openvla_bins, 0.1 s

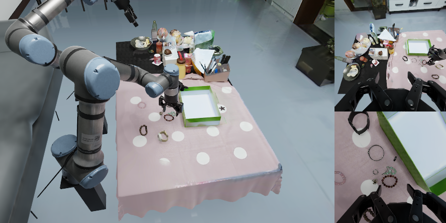R 21 8 1292, 0 69 73, 89 33 -31, 79. L -177 -515 1275, 47 52 71, 16 74 -65, 88. Camera 996, 0 -69 -72

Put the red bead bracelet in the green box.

127 129 128 128 124 124 229 128 128 128 128 128 128 255
